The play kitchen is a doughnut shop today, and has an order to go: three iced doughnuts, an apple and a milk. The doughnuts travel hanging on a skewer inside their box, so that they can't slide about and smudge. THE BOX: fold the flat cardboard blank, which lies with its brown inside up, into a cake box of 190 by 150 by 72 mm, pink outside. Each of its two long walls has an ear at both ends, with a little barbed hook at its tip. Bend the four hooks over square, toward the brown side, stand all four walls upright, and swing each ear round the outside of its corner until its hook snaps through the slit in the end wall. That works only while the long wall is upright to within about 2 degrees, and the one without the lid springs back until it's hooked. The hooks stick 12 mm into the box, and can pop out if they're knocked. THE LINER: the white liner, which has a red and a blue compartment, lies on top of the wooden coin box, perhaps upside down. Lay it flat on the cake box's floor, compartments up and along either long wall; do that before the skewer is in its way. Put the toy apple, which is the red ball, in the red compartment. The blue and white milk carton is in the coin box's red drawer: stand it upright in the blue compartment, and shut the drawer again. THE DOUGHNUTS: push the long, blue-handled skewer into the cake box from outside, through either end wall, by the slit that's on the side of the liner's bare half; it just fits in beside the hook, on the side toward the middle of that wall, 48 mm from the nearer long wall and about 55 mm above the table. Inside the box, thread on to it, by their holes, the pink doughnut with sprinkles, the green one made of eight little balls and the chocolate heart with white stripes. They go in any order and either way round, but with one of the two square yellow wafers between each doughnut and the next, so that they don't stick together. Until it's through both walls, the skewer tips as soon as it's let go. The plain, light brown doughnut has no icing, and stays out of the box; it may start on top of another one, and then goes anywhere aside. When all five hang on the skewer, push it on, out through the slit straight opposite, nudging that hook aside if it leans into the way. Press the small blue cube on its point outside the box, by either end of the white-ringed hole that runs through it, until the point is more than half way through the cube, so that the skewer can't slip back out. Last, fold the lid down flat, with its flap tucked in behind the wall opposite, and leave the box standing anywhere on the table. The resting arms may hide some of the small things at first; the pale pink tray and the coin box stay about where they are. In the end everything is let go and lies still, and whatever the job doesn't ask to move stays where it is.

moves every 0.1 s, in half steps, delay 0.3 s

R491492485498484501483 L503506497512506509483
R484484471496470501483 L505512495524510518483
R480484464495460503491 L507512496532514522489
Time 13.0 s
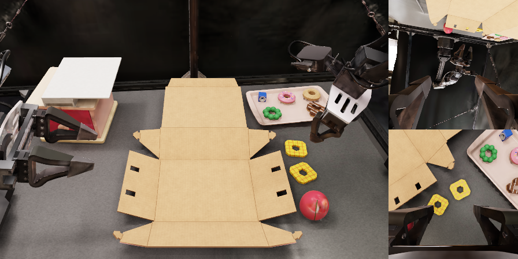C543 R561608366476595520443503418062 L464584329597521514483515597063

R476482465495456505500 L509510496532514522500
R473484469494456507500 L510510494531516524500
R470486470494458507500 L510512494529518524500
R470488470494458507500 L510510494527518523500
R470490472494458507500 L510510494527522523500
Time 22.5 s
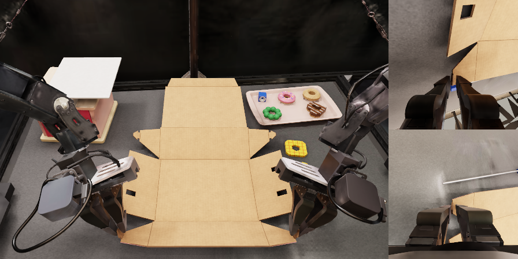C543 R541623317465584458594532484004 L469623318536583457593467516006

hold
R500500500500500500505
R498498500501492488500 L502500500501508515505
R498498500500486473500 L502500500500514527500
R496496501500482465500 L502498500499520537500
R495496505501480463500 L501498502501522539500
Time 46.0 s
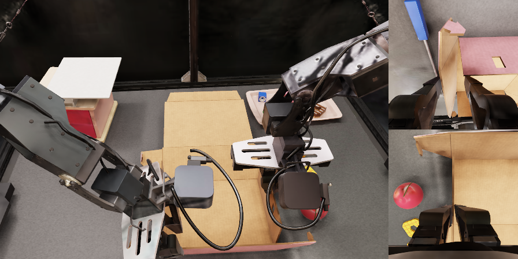C543 R533617334501600500600499505003 L495617311550586504496498600031

L504498509
L504496509
L504496509
L502498509
L503498505
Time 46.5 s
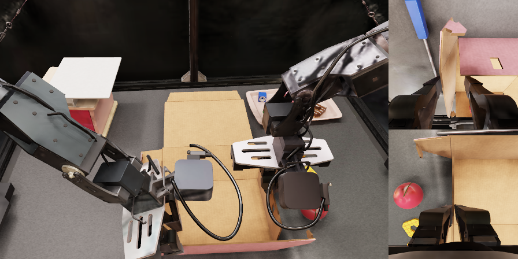C543 R533617334501600500600499505003 L495617311550586502495501600031

hold
hold
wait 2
L501498502500500498468
L500498502500502500468
L497498505500500500481
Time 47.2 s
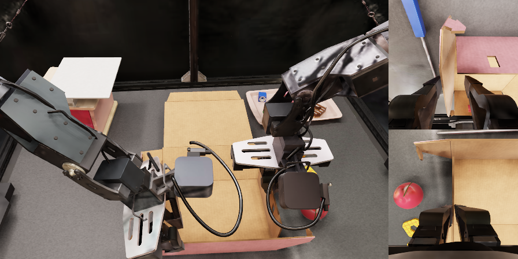C543 R533617334501600500600499505003 L495617312551586502495501600031

L495500505
L496502501
L496504501
L498502501
L498504501
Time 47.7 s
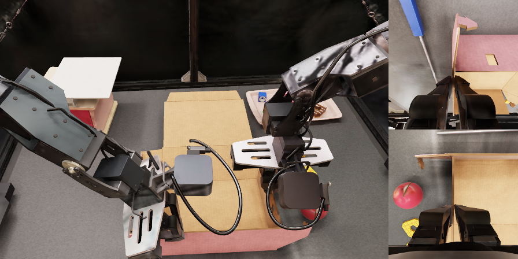C543 R532617334501600500600499505003 L495616313551586502495500600003

L496504501
L496504501
L496504501
L496504501
L496504501
hold
L498502501
L498502501
L498502500
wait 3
R500498498500498500538
R502500500500498500538
R498498500500498500527
R496500499500500502507
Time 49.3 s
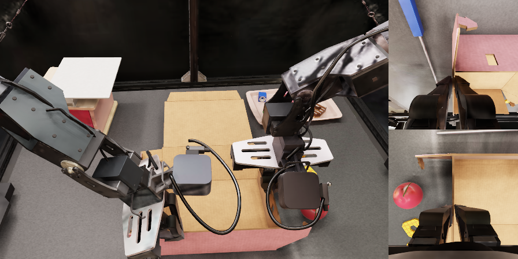C543 R533617334501600500600499505007 L495616313552586502495500600003

hold
hold
hold
R500476502
R500456500
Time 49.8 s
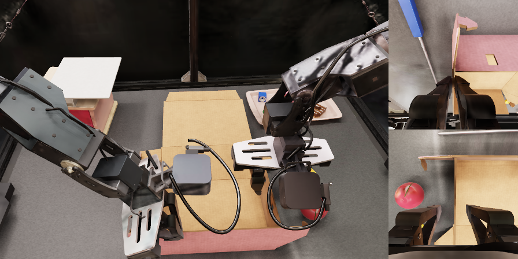C543 R533617334501600500600499505039 L495616313551586502495500600003

R491448527498512500500
R482450555496524499500
R483466553498522500500
R483476560496530499500
R483482560494538499500
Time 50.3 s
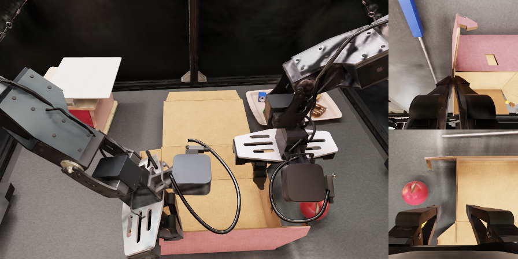C543 R534613336504600499600496504039 L495616313551586502495500600003

R482488572493546496500
R482490580493548494500
R481492578493546494500
R479492575493546494500
R481492576493546494500
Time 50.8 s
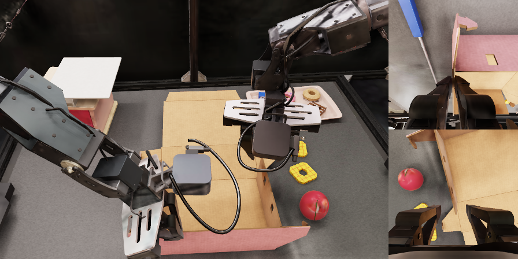C543 R531609349506600494597493479039 L495616313551586502495500600003

R483494576493546494500
R483494576493546494500
R483494578493546494500
R483494578493546494500
R483492578493546494500
